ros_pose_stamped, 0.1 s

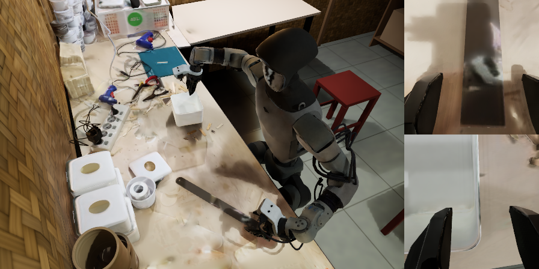R 150 -424 86, 25 -3 -97, -16 -99 -1, 40. L 165 186 19, 46 -68 -57, -82 -57 0, 57. Camera 465 513 855, -25 -64 -73, -93 37 0
right_pose: {position: {x: 0.1500, y: -0.4238, z: 0.0860}, orientation: {x: 0.989, y: -0.079, z: 0.127, w: 0.005}}
right_gripper: {position: 0.0405}
left_pose: {position: {x: 0.1647, y: 0.1858, z: 0.0187}, orientation: {x: 0.785, y: -0.412, z: 0.408, w: 0.215}}
left_gripper: {position: 0.0567}

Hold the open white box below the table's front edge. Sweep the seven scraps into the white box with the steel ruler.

right_pose: {position: {x: 0.1497, y: -0.4224, z: 0.0674}, orientation: {x: 0.989, y: -0.079, z: 0.124, w: 0.004}}
right_gripper: {position: 0.0397}
left_pose: {position: {x: 0.1632, y: 0.1845, z: 0.0063}, orientation: {x: 0.786, y: -0.413, z: 0.406, w: 0.217}}
left_gripper: {position: 0.0566}
